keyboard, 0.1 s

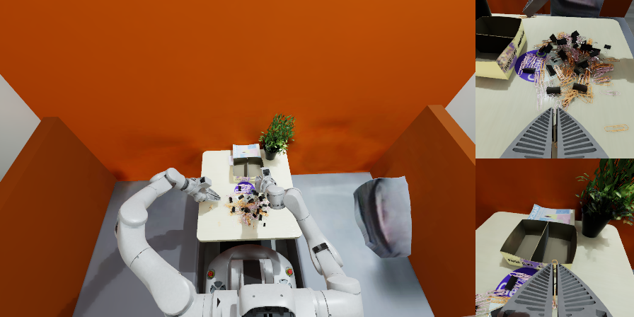R 101 1131 751, -15 66 73, 98 0 20, 4. L -124 1189 653, 61 79 10, 16 1 -99, 5. Camera 1238, -1 79 62, 100 1 0

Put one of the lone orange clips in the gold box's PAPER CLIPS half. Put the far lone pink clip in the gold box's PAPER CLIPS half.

R> a14 r1 w9 e1 x4 L> x4
